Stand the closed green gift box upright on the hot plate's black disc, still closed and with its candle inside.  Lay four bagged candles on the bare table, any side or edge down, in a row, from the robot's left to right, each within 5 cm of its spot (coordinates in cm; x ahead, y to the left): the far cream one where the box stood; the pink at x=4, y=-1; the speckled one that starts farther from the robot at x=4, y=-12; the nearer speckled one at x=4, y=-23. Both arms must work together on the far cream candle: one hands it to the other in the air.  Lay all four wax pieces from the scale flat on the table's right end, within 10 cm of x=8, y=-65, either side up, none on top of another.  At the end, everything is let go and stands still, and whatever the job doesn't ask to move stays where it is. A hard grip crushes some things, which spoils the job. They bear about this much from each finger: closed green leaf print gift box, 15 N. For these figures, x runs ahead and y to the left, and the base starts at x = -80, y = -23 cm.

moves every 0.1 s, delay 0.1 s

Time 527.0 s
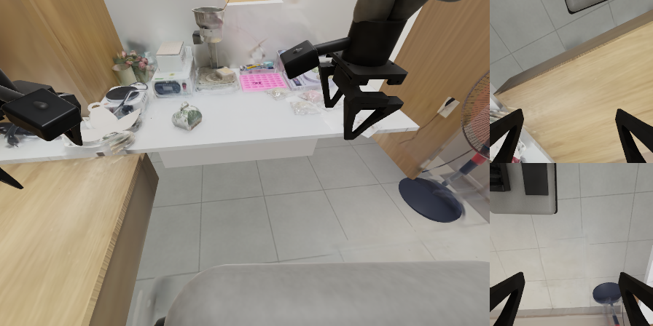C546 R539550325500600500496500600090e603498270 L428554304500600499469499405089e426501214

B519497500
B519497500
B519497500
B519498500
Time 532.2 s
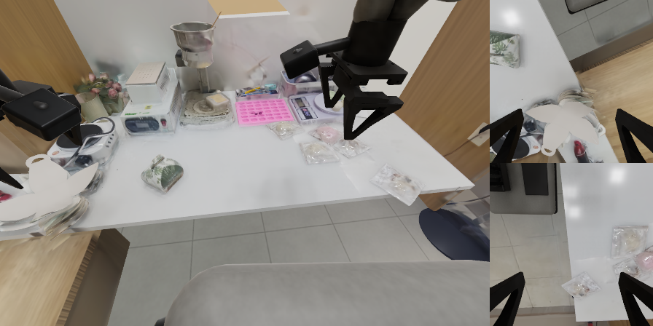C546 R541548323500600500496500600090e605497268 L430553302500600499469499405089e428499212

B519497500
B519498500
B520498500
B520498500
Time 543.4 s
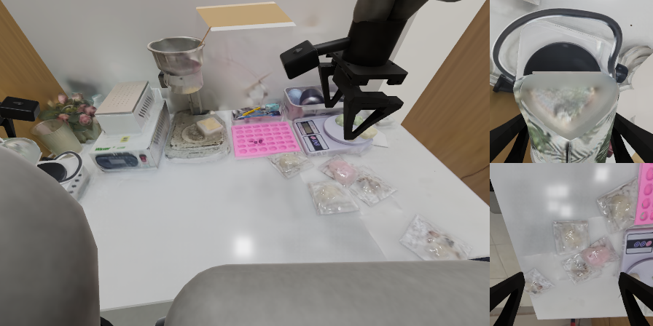C547 R539548321500600500496500600090e603497267 L377576320500600500536500407071e416503239

L496527504
L500517503
L499513502
L499510499499501500519
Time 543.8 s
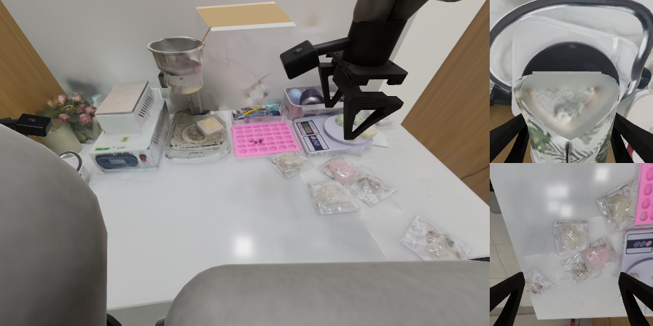C547 R539548321500600500496500600090e603497267 L376582322500600500534500406071e415506243

L499506499499501500519
L499504500500500500512
L498504500
L498504500
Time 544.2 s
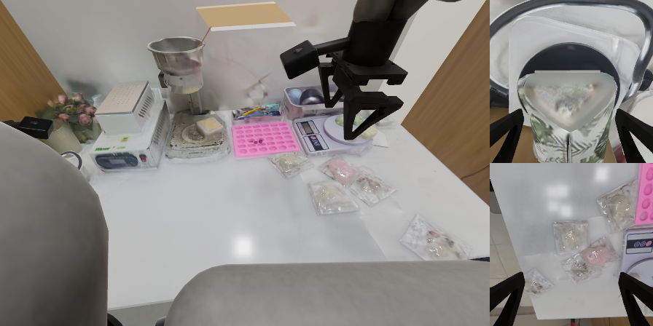C547 R539548321500600500496500600090e603497267 L376583322500600500534500406088e415506243

L498504500
L499503500
hold
hold
R499505504500495500500 L500494500
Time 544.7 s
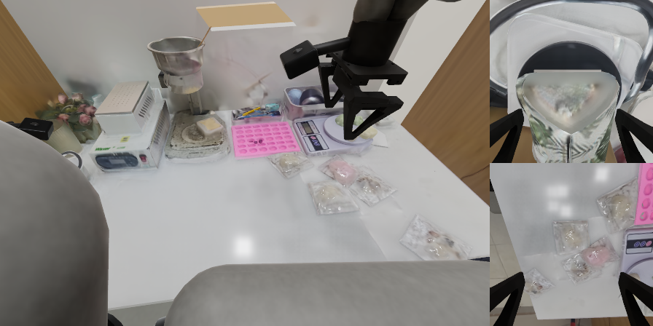C547 R539548321500600500496500600090e603497267 L376584322500600500534500406088e415506243

R498511508500491500500 L500486500
R497519514500483500500 L500470500
R497525519500478500500e500505503 L501456501
R497532523500474500500e499506505 L516447502502504501500
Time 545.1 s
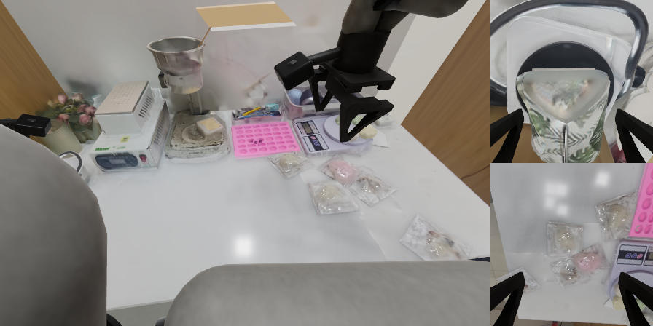C547 R538555326501600500473500596090e604500270 L376576322501600498534498406088e416505241

R495531525500471501500 L531449499501506501500
R492530527501468501500 L552467500501510500500
R493536526500468500500 L561484499501511500500
R493536526500468501500e494520525 L567494497500512500500
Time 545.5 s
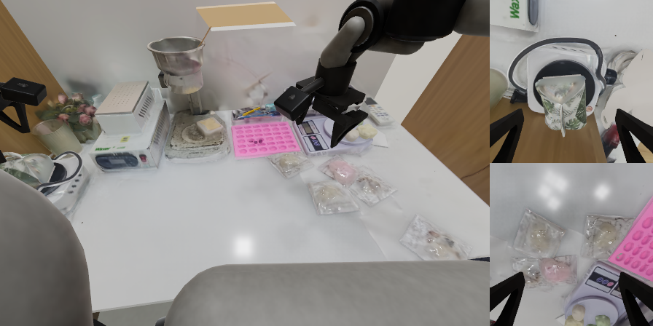C547 R536568335502600500434501575090e603506276 L394563322500600500521500402088e418501235

R491535526500468501500e491520527 L565494497500512500500
R492537526500469500500 L557492498501510500500
R490541524499468501500 L548494497501508500500
R491543520499474502495 L535496497500506500500
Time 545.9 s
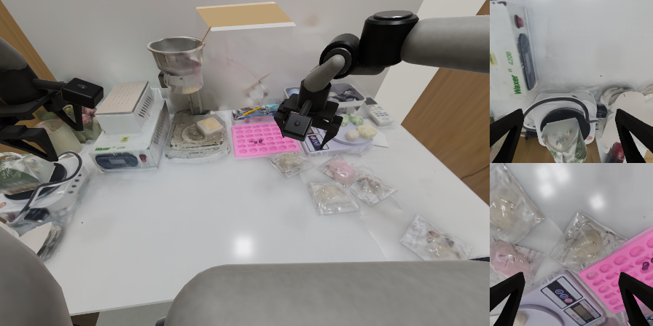C547 R533582346502600500407502538090e600515286 L417562322500600500506500400088e419500231

R492545516500480501495 L526496499500505500500
R493535508500488501500e489517515 L513497499
R494524504500495502500e492508508 L507498498
R498510502 L502498498
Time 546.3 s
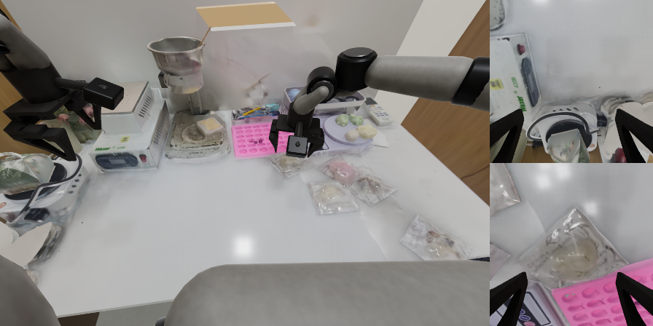C547 R531596350501600500402501520084e596524293 L423562322500600500502500400088e419500231

R499503501 L502498498
L502498498
L502498498
L502499499
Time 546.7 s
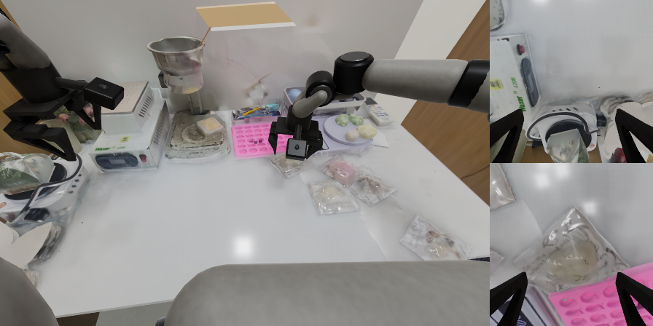C547 R531597350500600501402500520084e595524293 L423561322500600500502500400088e419500231

hold
hold
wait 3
R500502502500496500500
R499503504500493500500
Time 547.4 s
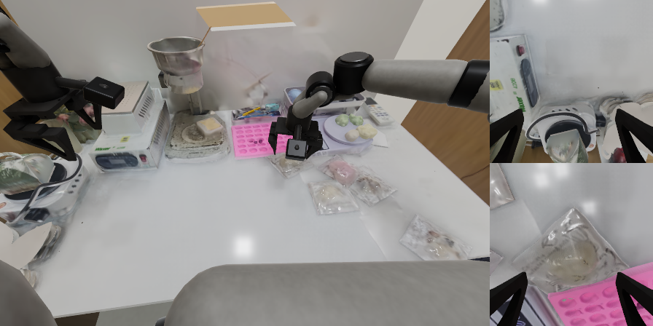C547 R531597350500600501401500517084e595525294 L423561322500600500503500400088e419499231

R498513504499494500500
R497520503500496500500
R497520501
R497514500
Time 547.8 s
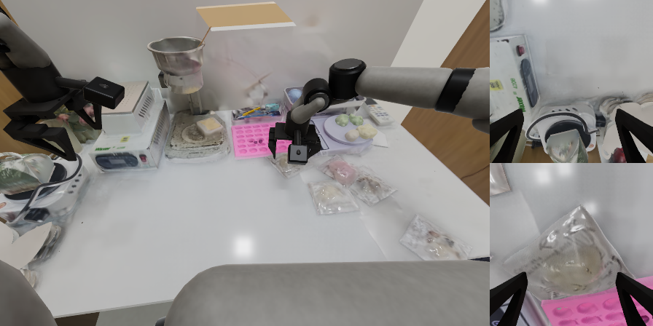C547 R531603352501600501401501511084e594527295 L423561322500600500503500400088e419499231

R498507500499500501495
R499504499499500501495
R499501500500500500490
R499500500500500500490
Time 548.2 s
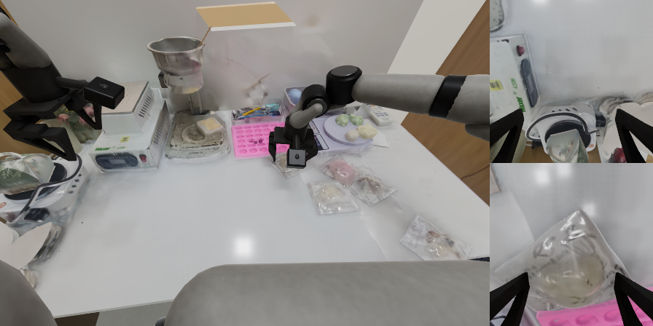C547 R531605352500600501401500511076e593529296 L423561322500600500503500400088e419499231

R500500500500500500490
R499500500500500500490
R499500500500500500490
R499500500500500500490
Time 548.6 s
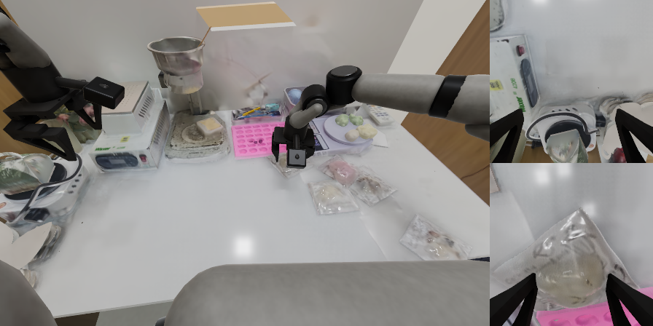C547 R531605352501600501401500511058e593529296 L423561322500600500503500400088e419499231

R500500500500500500490
R500501500500500500490
R500501500500500500490
R500501499500500500490
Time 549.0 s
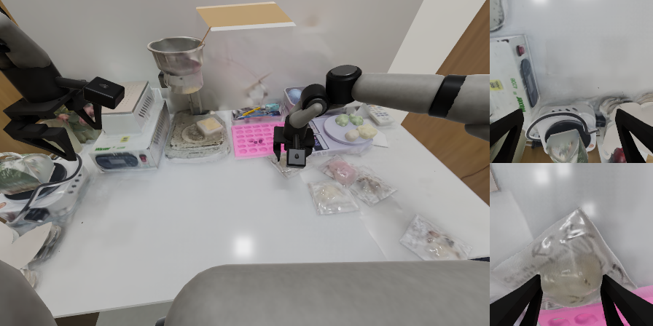C547 R531604352500600501401500511052e593529296 L423561322500600500503500400088e419499231

R500501499500500500495
R501501500500500500495
R501501500500500500495
R501501500500500500505
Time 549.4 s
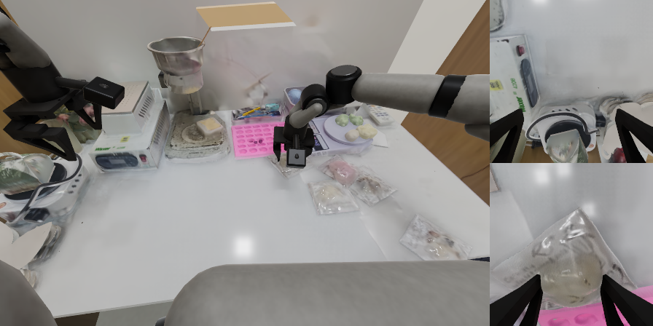C547 R531605352500600501401500511052e593528296 L423561322500600500503500400088e419499231

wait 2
R500492500
R500483500
R499464499499500501500
R499450500500501501500
R491445497498505513500
R483449491495508524500
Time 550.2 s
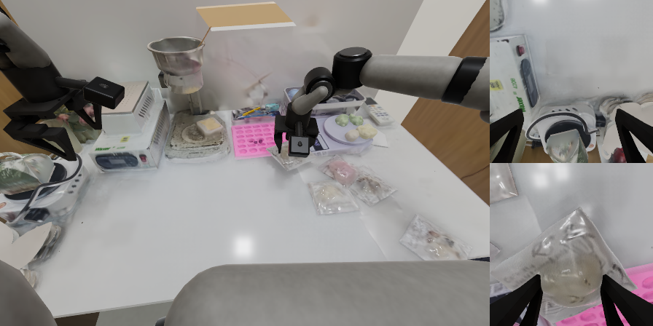C547 R528589350493600498401493513052e595524293 L423561322500600500503500400088e419499231

R481465488492510529500 L506501500499498496500
R480476487492510530500 L513501501497497492500
R478483485491509531500 L522502503494495485500
R479484485491510531500 L527503504492493481500
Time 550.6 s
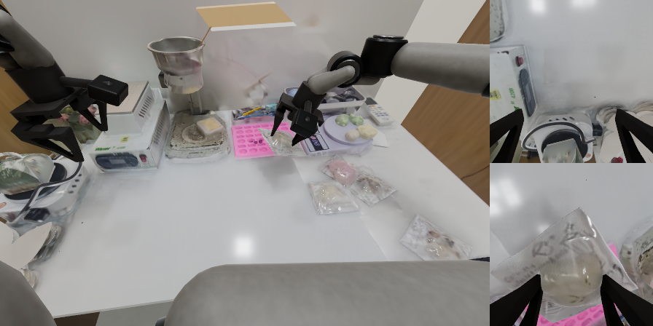C547 R519579344452587490414457528052e602523287 L429562322512599496506495400088e419500233

R480483487491510531500 L534504506490491476500
R479482486491510531500 L540505505489490472500
R479482486491510531500 L543505506488489471500
R479482485491510531500 L543505507488489471500
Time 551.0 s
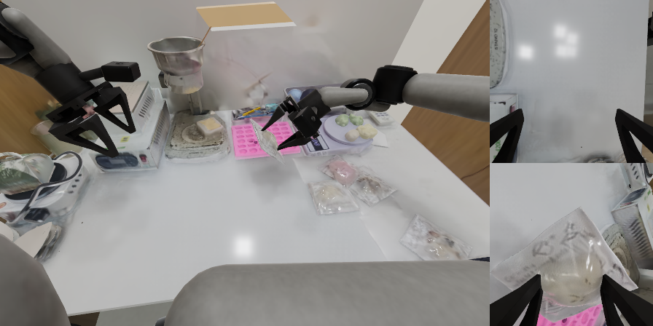C547 R510573339419557490445430545052e607528283 L446562323550586486514477404088e417502240

R480483486491510531500 L543505508489489470500
R480485485491509530500 L542506508488489470500
R482486487492508527500 L541507508488489470500
R485487489493507523500 L541509507487489471500
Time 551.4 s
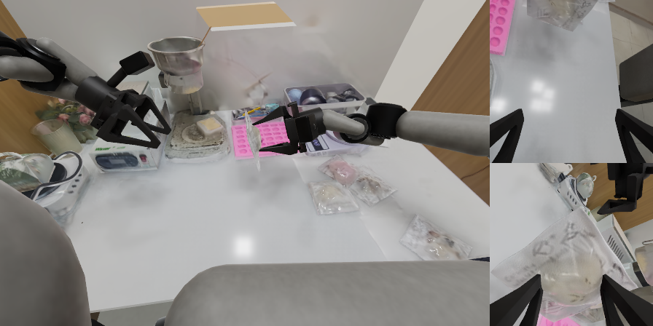C547 R502567333402518497484421559052e610536280 L464561326583554486513457411088e416506247

R489491492495505517500 L541508507487489471500
R492493494497503512500 L542507508488488470500
R495495498499501506500 L547507506489490473500
R497496499 L552508503490492476500
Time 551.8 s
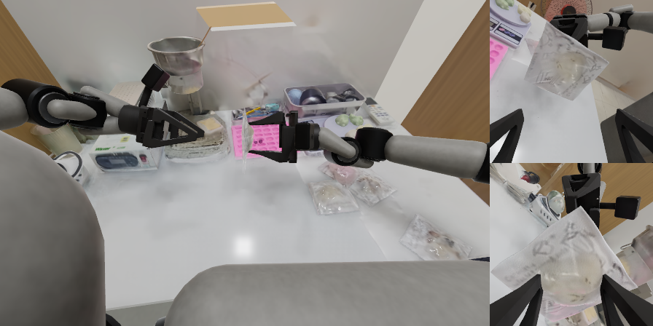C547 R499565331400502503500424564052e610541280 L482563330599513495504439421088e414513254

R499496500 L550504501494495486500
R499497500 L544505499497498495500
R499497500 L531502500
R499497500 L521501502
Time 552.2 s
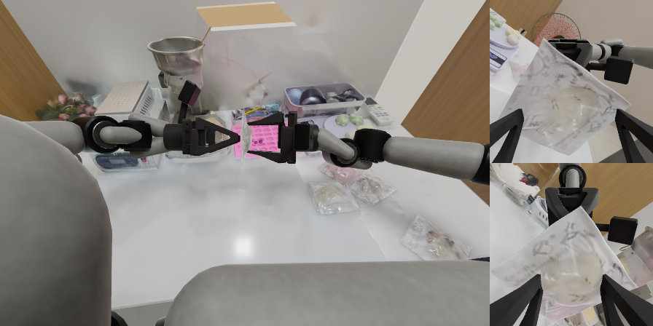C547 R499565331400501502500423564052e610542280 L499564330600500498499435424088e414518259

R500498500 L510502501500499500495
L504502501500499500495
L500502501500499500490
L500502502501499500490
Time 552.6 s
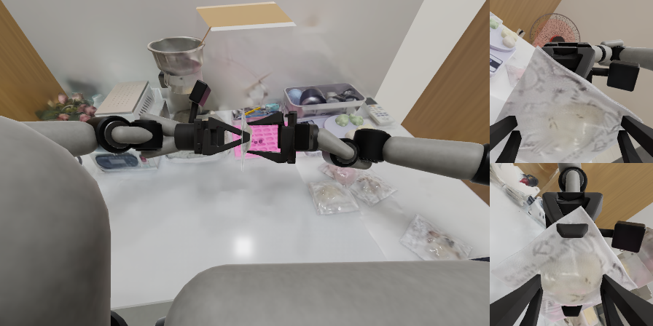C547 R499565330400501502500423564052e610542280 L502564330600500498499435424081e414519261

L500502502501499500490
L500502502500499500490
L500502501500499501490
L500502500500500500490
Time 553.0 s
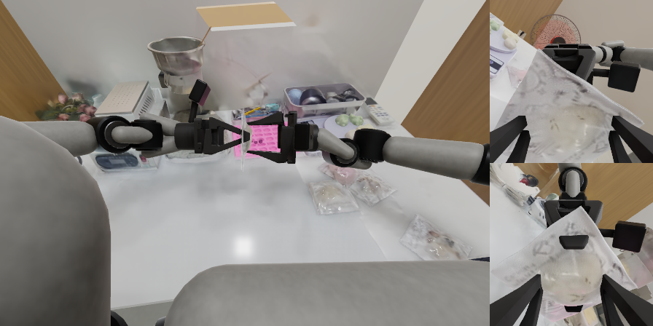C547 R499564330400501502500423564052e610542280 L502564330600500499500436423064e414519261

L500501500500500500490
L500501500500500500490
L500500500500500500490
L500500500500500500490
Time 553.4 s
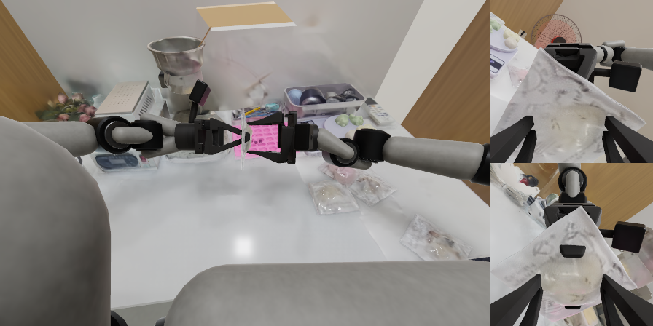C547 R499565330400501502500423564052e610542280 L502564330600500499500436423057e414519261

L500501500500500500495
L500501500500500500495
L500500500500500500495
L500500500500500500505
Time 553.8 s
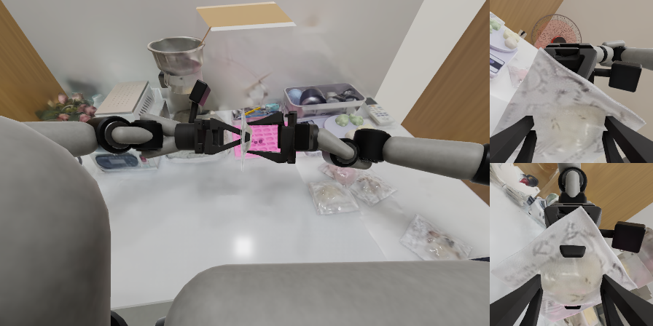C547 R499565330400501502500423564052e610542280 L502564330600500499499436423057e414519261

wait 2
R500500500500500500529
R500500500500500500529
R500500500500500500519
hold
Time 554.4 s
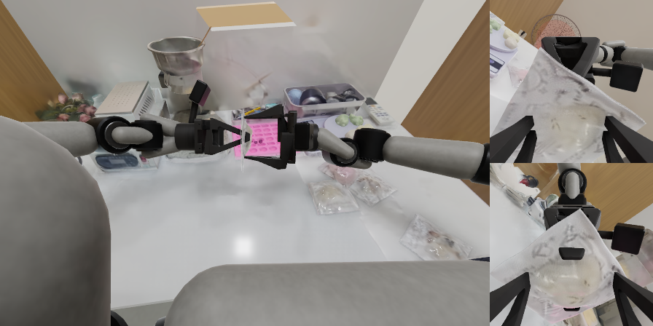C547 R498564330400501502500423564080e610542280 L502564330600500499499436423057e414519261

hold
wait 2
R508501500 L492500501
R515501500 L484500501
R531504501498502497500 L470504496502502506500
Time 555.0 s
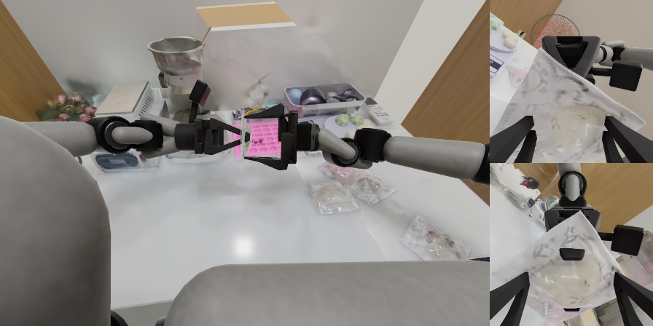C547 R500564329400500500500423564080e611539278 L501563330600499498498436423057e414518260

R542504503497503494500 L458510492504503513500
R548512506494506482500 L455514485508506523500
R547517509491508473500 L458515480511508529500
R545518509490510469500 L460515477512509531500
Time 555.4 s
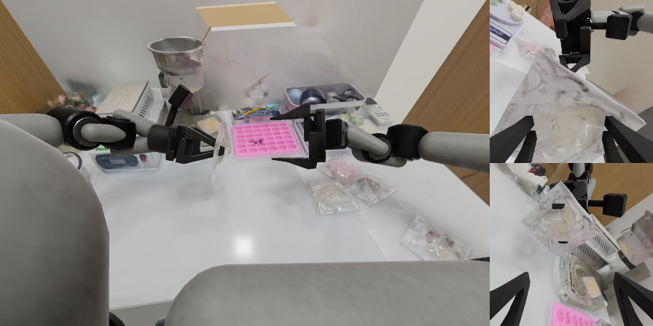C547 R517568332403522507489430570080e615528269 L485570324595528491509444418057e415512252

R541516509490510469500 L463514474512510531500
R540516507490510469500 L462516474511510531500
R540515508490510470500 L461515475511509531500
R540515507489510470500 L460515475511509531500
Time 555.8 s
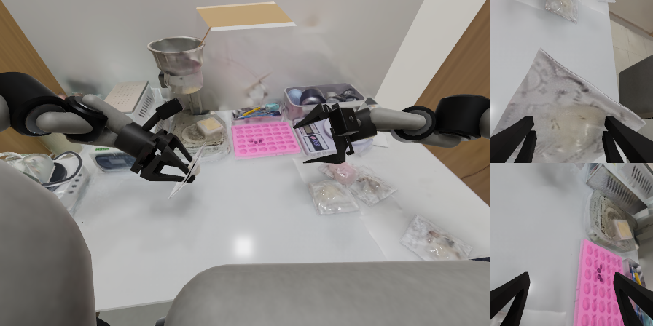C547 R534575336423562514473448581080e615515260 L470578313572568486517463409057e417505240

R540515506489509470500 L460515475511509531500
R539514505489509470500 L460515476512509531500
R539515506490509470500 L460515476512509531500
R535518506490508470500 L460518478512508531500
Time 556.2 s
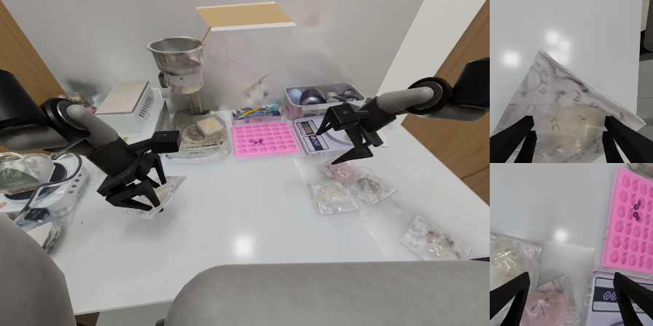C547 R551581339458590512470474592080e614510259 L455585302533594489513484402057e420502227

R534521505489508470500 L460522478512507530500
R529526505490507475505 L472531484509505521500
R526530505492506479505 L483538491505502513500
R515528502495504487500 L492533496502501506500
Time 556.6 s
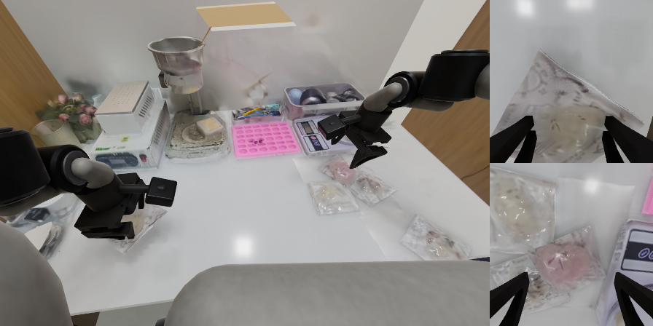C547 R564591342495600503475496597084e611511266 L443597295501600500509500400057e422502219

R505524500497501494500 L498524498e495508512
R502514500 L496514502
R502508499 L496507505
R502502500 L498502505501500501519
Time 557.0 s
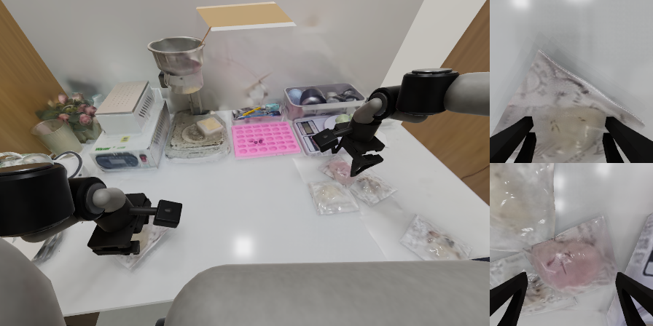C547 R565596342500600500475500597084e610514270 L444605293500600499507499400057e421504223

R501501501 L496501502500499501519
L496500501500499500513
R502501501 L496500501
L496500501
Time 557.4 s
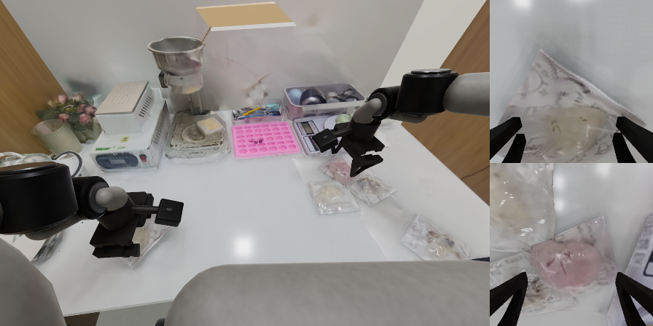C547 R565596342500600500475500597084e610514270 L443605294500600499507499400074e420504224

L498500501
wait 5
R500510499 L500492500
R500519498 L500483500
R499523498 L500471500
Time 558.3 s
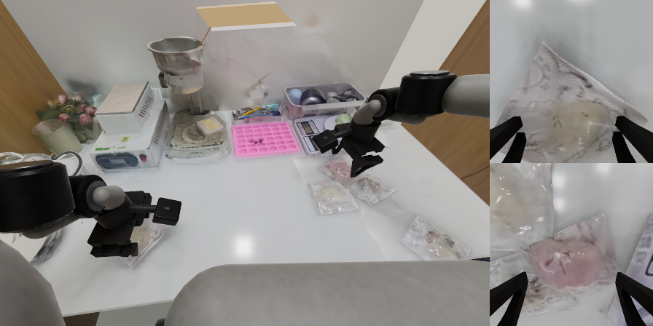C547 R566600342501600500476500597084e610515271 L442603294500600499508499400074e421504222

R498520499 L503464500
R499510501 L503467500501500500505
R499504500 L502474499500500500505
R499501501501500500495 L503486498e502507489
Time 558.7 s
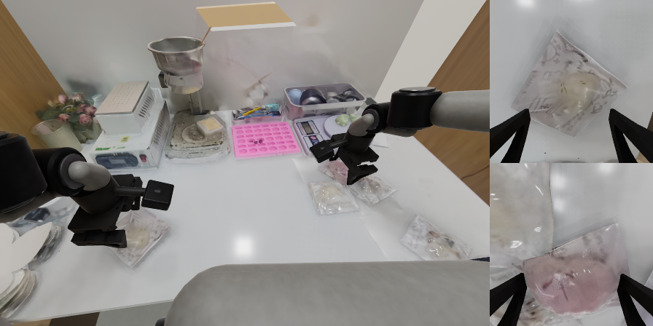C547 R566605341500600499476501597084e610517272 L442591294500600499508499400078e424503215

R499500501501500500495 L502495499e500507494
R499500501501500500490
R498500500500500500490 L500497502
R499500500500500500490
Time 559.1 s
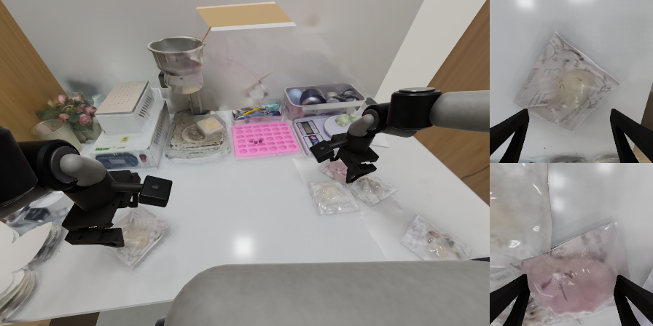C547 R566605341501600500476500597070e610517272 L443589294501600499508499400078e424505212

R499500500500500500490
R500500500500500500490
R500500500500500500490
R500500500500500500490
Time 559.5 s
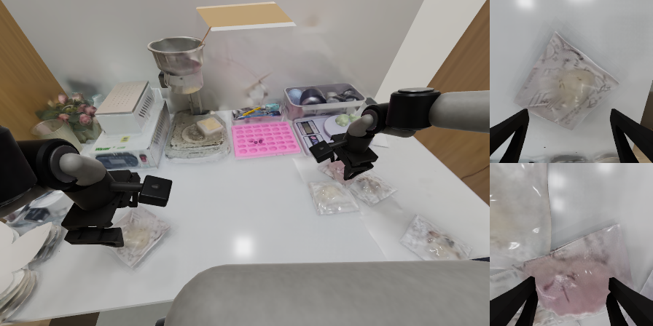C547 R566605341501600500476500597058e610518273 L443589294500600499508499400078e424505212

R500500500500500500490
R500500500500500500495
R500500500500500500495
R500500500500500500495
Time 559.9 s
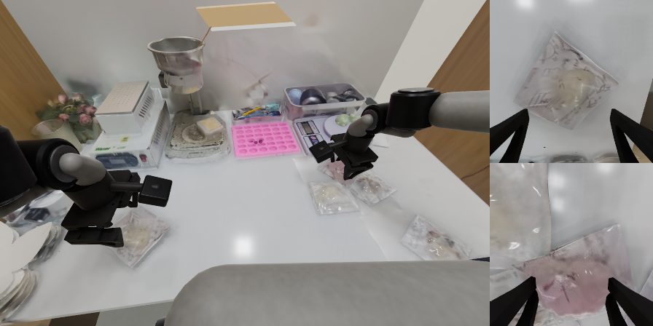C547 R566605341501600500476500597057e610517272 L443589294500600499508499400078e424505212

R500500500500500500505
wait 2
R500490500 L500493500
R500480500 L500486500
R492465498500499500500 L499471501
R484455496500498501500 L499460500
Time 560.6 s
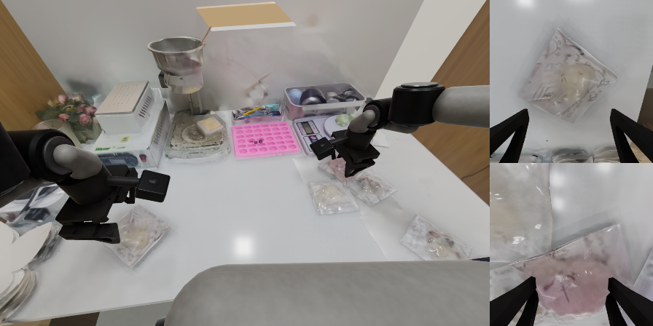C547 R565599341501600500475500597057e610515272 L442583294500600498508498400078e425505210

R459466493500495501500 L478458504501501500500
R442484490500493500500 L459464504501503500500e504508484
R426499483498490500500 L439475506500501500508e502505492
R425502482498489500500 L437481508501502499508
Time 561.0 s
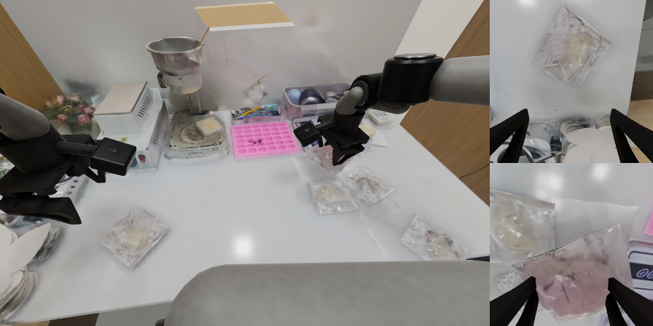C547 R545590338501600502468499595057e605513278 L427568296499600500504500400081e426506206

R426500485499489500500 L444488507500503499507
R427500485499490500500 L452492505499503499500
R427500484499490500500 L467497503
R428500485499490500500 L476498502499501500500
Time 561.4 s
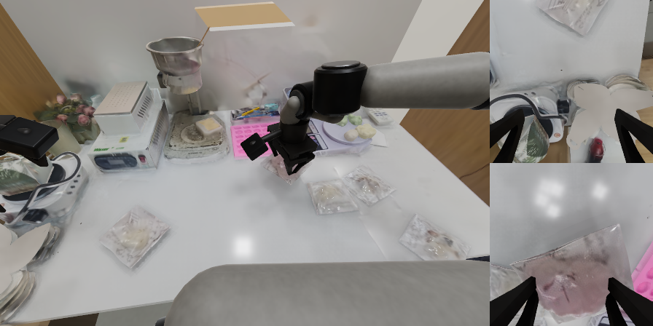C547 R517590332500600501456499590057e591517293 L407563298500600501501501400087e426505207

R429501486499490500500 L490501500
R428501485499490500500 L497502500
R428501484500490500500 L500503499
R428500483500489500500 L500503499
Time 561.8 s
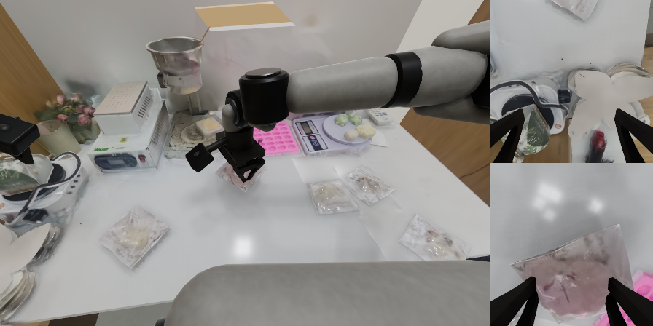C547 R489591327499600501446499584057e569521304 L404562298499600501500501400087e425504209

R428501483499490499500 L500503499
R429503483499490499500 L500502499
R446517486500492500500
R463531487499494500500
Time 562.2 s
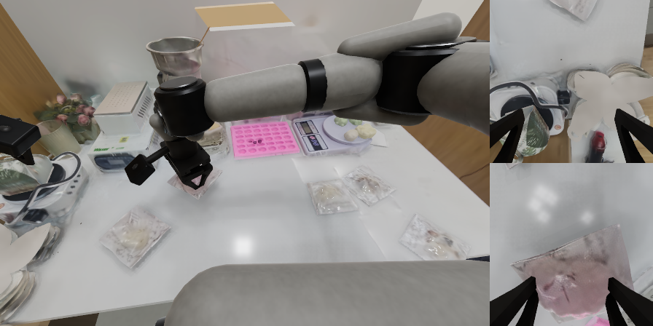C547 R463593321500600501436499577057e549525308 L405563298500600500500500400087e425504209

R485533493499497500500
R493522499 Le501495502
R497513499 Le501494502
R497510500 L502503499
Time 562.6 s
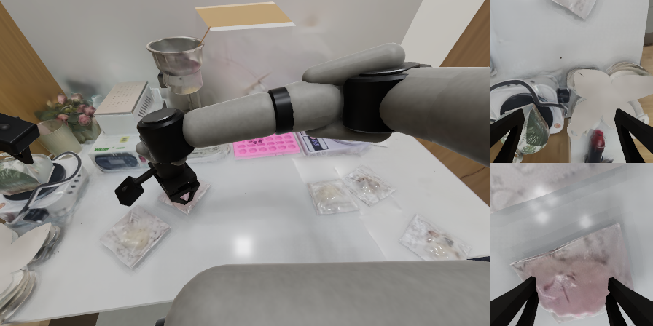C547 R460603320501600501435500576057e542530308 L404562299499600500499500400087e425503210

R498506499499500500520 L501503499
R498501500500500501520 L500497503
R498499499500499501513 L500497503
hold
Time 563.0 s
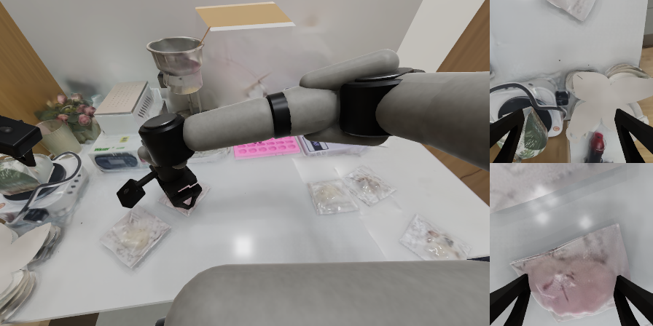C547 R460605320501600500435500576076e541531308 L405563298500600500499500400087e425502210

hold
hold
hold
R499493500
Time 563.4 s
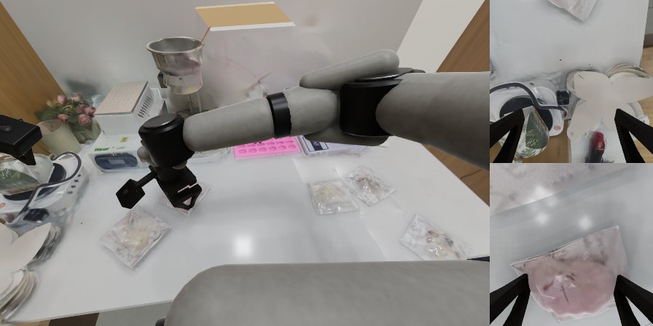C547 R460605320501600500434500576076e542531308 L405563298500600499499499400087e425502210

R500485500
R507471501500501500500
R516462502499502499500
R540472504499506498500
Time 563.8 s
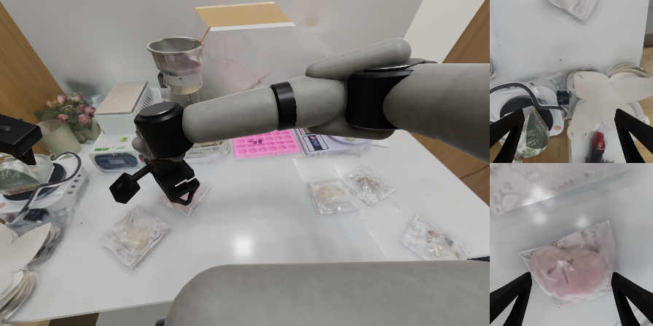C547 R461595319499600501434498575076e547527307 L405563298500600499499499400087e426502210

R562487506499508498500
R575498506498510498500
R577499509499511499500
R574499509500510499500
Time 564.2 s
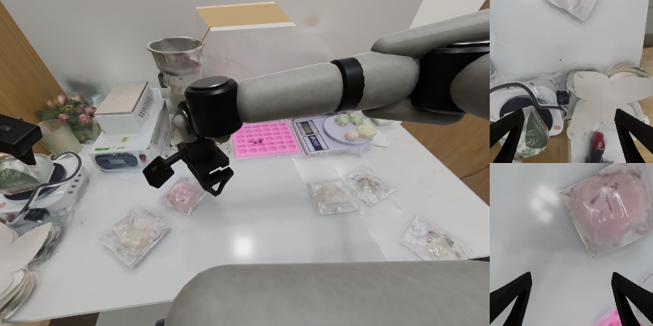C547 R485590321499600500441499581076e567522305 L405563298500600499499499400087e426502210

R574499507500509499500
R574499507500509499505
R574498506499510499505
R574498506499510499500
